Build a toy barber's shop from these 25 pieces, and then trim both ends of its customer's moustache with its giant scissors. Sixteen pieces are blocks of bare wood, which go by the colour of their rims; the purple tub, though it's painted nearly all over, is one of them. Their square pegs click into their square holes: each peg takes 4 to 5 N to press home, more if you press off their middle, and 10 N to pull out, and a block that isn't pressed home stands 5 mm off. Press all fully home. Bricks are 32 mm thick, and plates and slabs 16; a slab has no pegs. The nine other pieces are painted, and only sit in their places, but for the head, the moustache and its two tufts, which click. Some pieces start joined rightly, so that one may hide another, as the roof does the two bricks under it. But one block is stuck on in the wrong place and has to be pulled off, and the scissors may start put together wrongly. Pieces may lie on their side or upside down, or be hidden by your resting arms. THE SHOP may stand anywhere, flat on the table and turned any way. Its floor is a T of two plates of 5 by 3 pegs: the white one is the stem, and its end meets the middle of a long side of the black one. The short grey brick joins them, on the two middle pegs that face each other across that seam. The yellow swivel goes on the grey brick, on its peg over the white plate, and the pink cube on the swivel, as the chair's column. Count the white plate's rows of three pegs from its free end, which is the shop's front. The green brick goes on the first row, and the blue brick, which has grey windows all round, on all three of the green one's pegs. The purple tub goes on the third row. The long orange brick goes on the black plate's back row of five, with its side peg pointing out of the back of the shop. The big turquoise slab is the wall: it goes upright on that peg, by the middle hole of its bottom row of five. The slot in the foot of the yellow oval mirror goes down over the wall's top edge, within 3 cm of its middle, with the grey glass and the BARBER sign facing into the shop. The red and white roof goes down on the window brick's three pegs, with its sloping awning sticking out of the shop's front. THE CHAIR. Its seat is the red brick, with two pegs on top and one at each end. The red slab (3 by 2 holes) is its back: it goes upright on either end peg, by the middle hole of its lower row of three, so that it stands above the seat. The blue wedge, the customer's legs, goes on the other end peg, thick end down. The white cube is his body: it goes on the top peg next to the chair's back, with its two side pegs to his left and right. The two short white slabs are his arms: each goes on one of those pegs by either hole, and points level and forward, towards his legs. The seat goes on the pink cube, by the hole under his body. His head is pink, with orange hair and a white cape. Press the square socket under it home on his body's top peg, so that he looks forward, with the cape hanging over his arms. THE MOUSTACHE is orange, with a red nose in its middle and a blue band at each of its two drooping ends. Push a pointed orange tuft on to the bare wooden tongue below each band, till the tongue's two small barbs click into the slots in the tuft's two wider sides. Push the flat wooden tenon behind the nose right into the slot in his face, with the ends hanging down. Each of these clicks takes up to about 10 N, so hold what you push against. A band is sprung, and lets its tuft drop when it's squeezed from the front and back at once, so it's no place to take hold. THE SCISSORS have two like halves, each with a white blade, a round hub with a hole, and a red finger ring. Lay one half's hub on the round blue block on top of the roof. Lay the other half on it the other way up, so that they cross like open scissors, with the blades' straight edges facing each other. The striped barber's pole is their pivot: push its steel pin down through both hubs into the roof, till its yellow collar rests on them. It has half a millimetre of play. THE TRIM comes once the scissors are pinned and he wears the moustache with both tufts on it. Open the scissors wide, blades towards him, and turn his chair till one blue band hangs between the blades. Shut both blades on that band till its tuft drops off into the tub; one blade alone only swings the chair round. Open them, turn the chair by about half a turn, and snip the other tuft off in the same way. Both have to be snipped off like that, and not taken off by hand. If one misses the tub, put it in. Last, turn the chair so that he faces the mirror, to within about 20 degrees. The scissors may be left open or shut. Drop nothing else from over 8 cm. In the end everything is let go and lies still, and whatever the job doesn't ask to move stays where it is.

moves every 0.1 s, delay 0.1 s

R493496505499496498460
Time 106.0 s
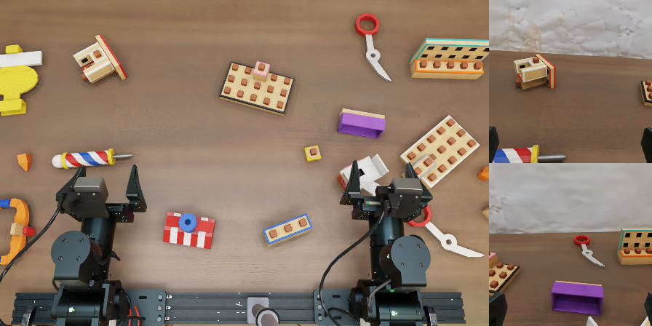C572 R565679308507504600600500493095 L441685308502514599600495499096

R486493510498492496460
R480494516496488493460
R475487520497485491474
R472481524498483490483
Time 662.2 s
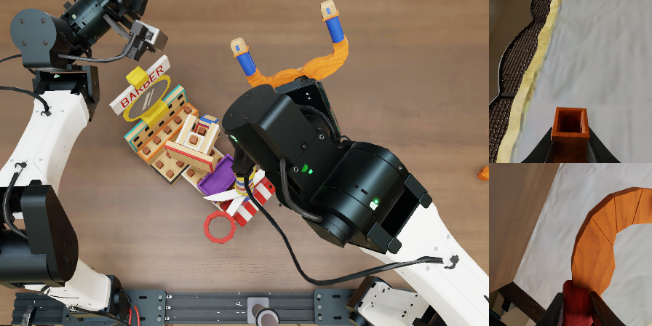C572 R522624318508553584456426551019 L472620366578470556514594532019

R504501501500502497490 L529456456533507508490
R503501501 L527460456532506507490
R502501501 L526463456532506506490
L525464456532506505490
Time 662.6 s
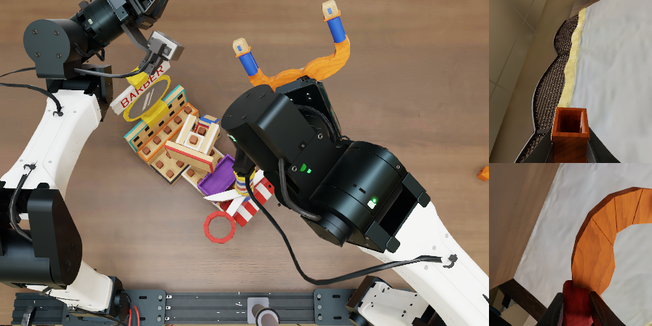C572 R523624319510553584455427551019 L482614357584465540511585552019

L523466456532505504490
L521469458530505504490
L518474461528504503490
L511477470522502502490
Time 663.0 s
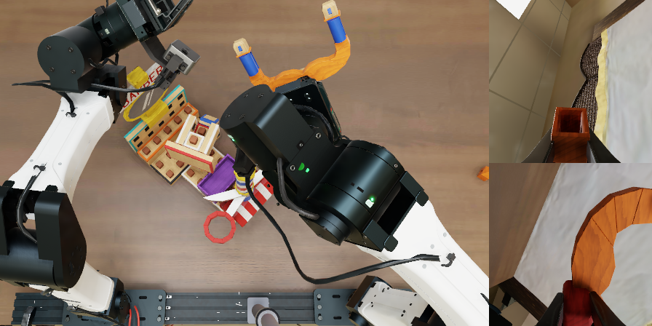C572 R523625319511553584455427551019 L490609348589461525512571570019

L509481474518501500490
L507484477515500500490
L508486477513500499490
L506488479511500499490
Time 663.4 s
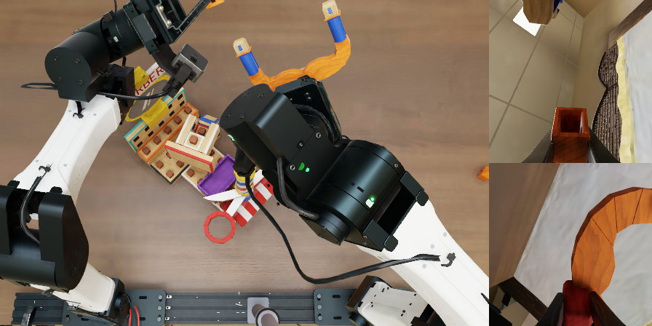C572 R523624319511553584455427551019 L494608342590460516513561578019

L504491481509499499490
L503492483507499498490
L503493484506498498490
L503492484506498497490
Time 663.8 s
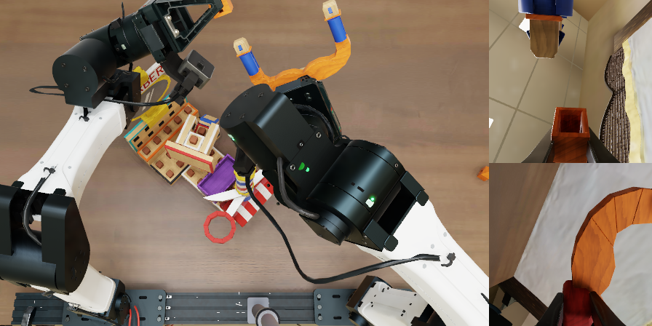C572 R523624319511553584455427551019 L496609340591460514514558581019

L502492486506498497490
L499488488505498497490
L497486490505497496490
L497486491504497496490
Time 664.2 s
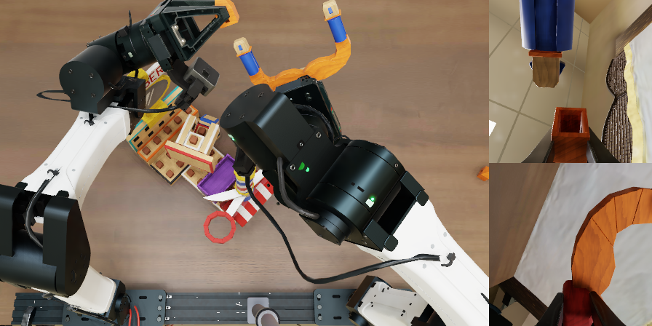C572 R523624319511553584455427551019 L498611338591460512514556581019

L496485492504497496490
L496484492504497496490
L496484492504497496490
L496484492504497496490
L496484492504497496490
L496484492503497496490
L496484492503497496490
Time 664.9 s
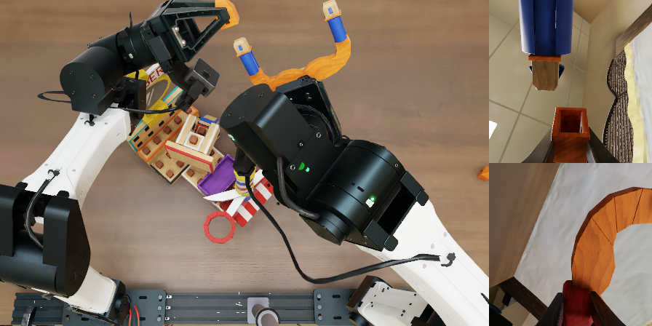C572 R523624319511553584455427551019 L498611338591460512514556582019

L497486493503498497490
L498490496502498498490
L498493498
L498493498
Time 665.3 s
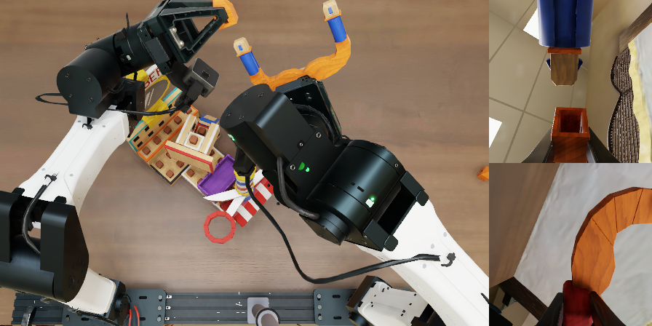C572 R523624319511553584455427551019 L497609336590459512514554583019

L498493498
L498492498
L498492498
L498493498
L498494499
L498494499
L498494498
L499494498
L498494499
L498494499
L498494499
L498494499
L498494498
L499494499
L499496499
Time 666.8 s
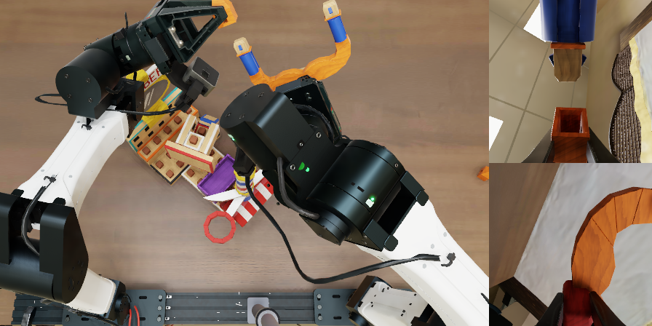C572 R523624319511553584455427551019 L497608336590458513513553584019

L499498500
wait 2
L501500499
L502503498
L504504496
L504506496501501499490
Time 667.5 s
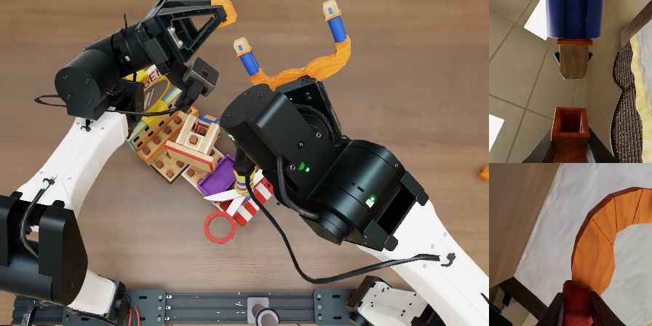C572 R523624319511553584455427551019 L497608336589457513513553584019

L504505496
L504505496
L504507497
L504507497
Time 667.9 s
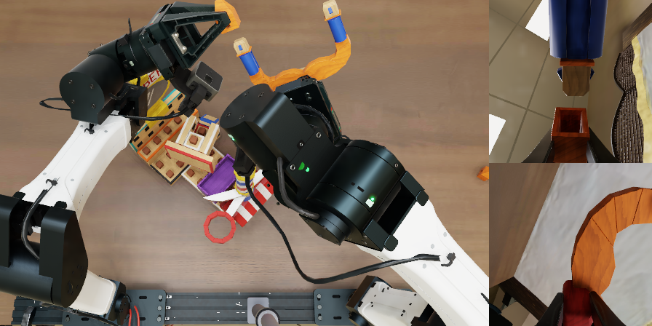C572 R523624319511553584455427551019 L498609335589457512514553584019

L503505498
L502502498
L501501498
hold
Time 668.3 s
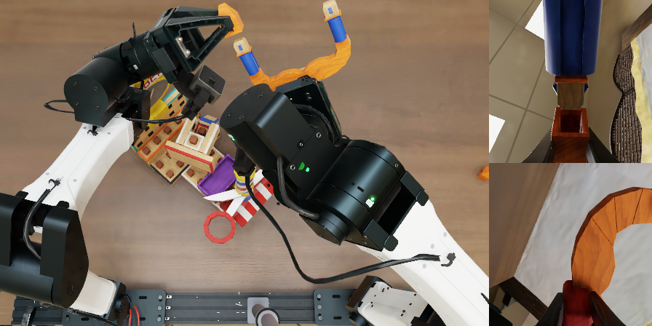C572 R523624319511553584455427551019 L499611334589457512514553584019

hold
hold
hold
hold
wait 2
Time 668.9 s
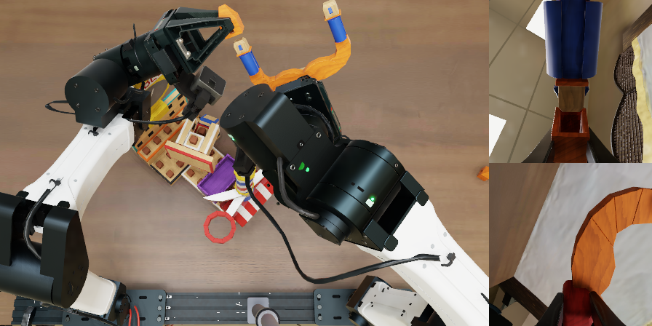C572 R523624319511553584455427551019 L499611334589456512514552584019

hold
hold
L501501500
L502502498
L502503498501500500490
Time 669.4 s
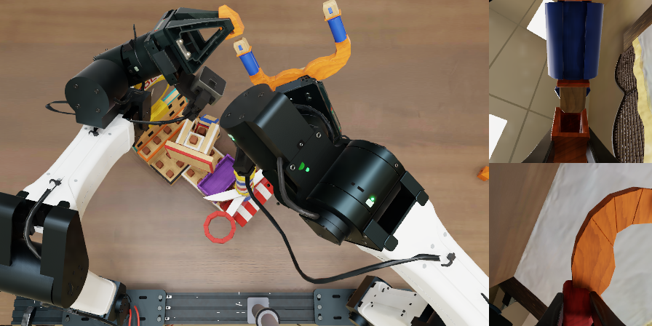C572 R523624319511553584455427551019 L499611334589456512514552584019

L502503497
L501501497
hold
hold
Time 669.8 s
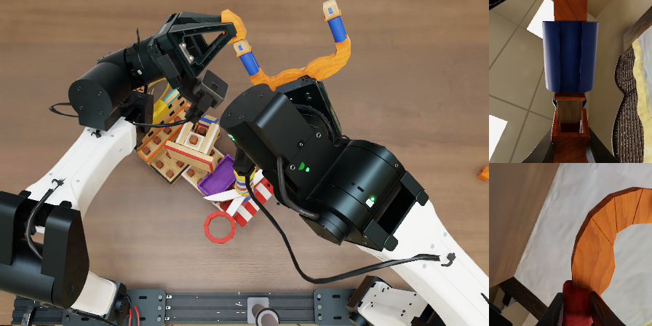C572 R523624319511553584455427551019 L500612333589456512514552584019

L499498499
L499498499
L499498499
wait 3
L500500499
L501501499
L501502499
L501503499
L502504498
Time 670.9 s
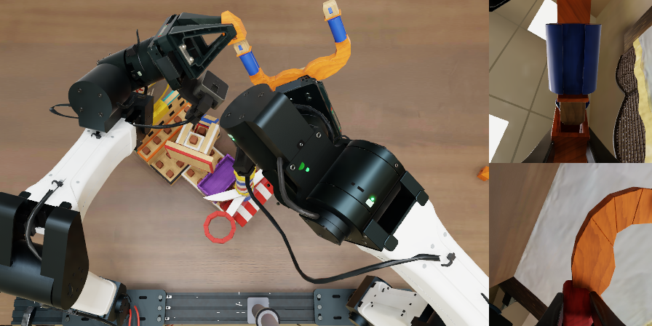C572 R523624319511553584455427551019 L500612333589456511514551585019

L503505497
L504505497
L504505497
L504505496
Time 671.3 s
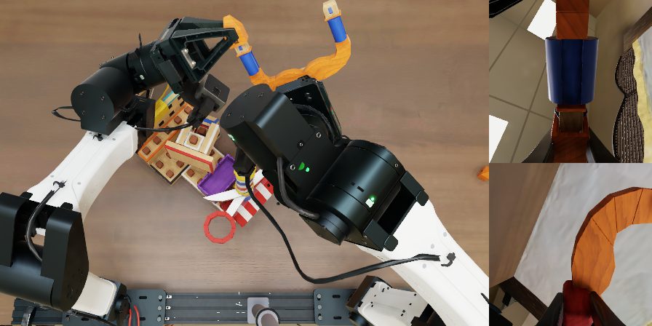C572 R523624319511553584455427552019 L500613332589456512514551585019

L504506496
L504504496
L503503497
L503503497
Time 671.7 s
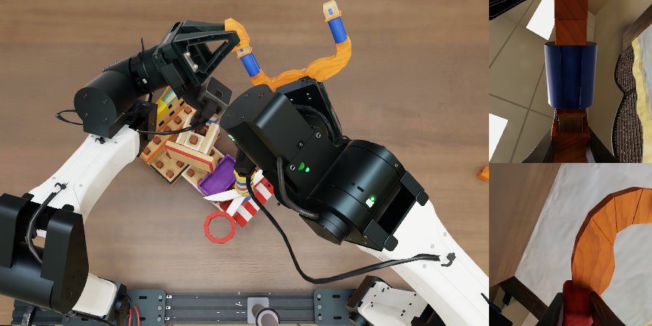C572 R523625319512553584454428552019 L501614332589455513514551585019

L503503497
L503503497
L503503497
L503503497
L503503497
L503503497
L503503497
L503503497
L503502497
L502502498
L502502498
L502502498
L502501498
L502502498
L502502498
L502502498
L502502498
L502501498
L502502498
L501501498
R495488505506501507490 L508511493499505504490
R491477509511503514490 L515521489498508508490
R489472511513503516490 L519529478504511512490
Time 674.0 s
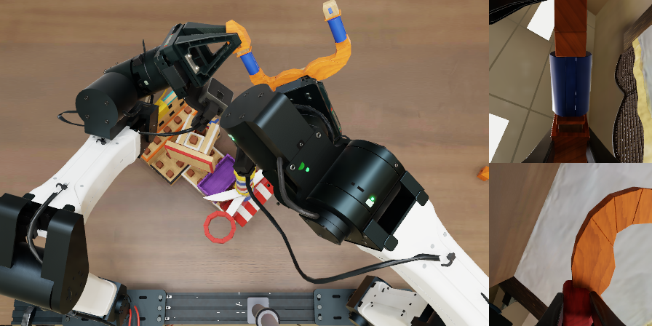C572 R523624319511552584455427551019 L501615331588455512514551585019

R487468512515503519490 L523536468510515517490
R487460514518505524490 L524537469509515517490
R486452516522507530490 L525537471507516517490
R485444518525508535490 L525538472505516517490
